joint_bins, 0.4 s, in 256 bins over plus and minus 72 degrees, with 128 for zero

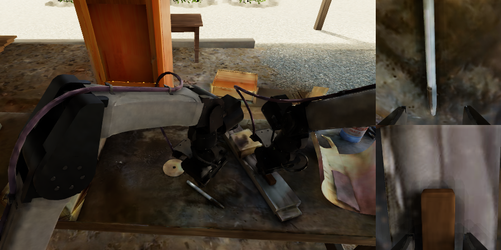R joints 15 102 61 -34 -1 -1, 349 -213 47, 24 8 -97, 29 -96 0, 31. L joints -49 126 105 -63 0 -96, 292 -34 78, 6 -9 -99, 73 -68 11, 36. Camera -83 13 558, 78 0 -62, 0 -100 0

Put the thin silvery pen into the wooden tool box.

128 128 128 128 128 128 90 128 134 131 127 128 128 103
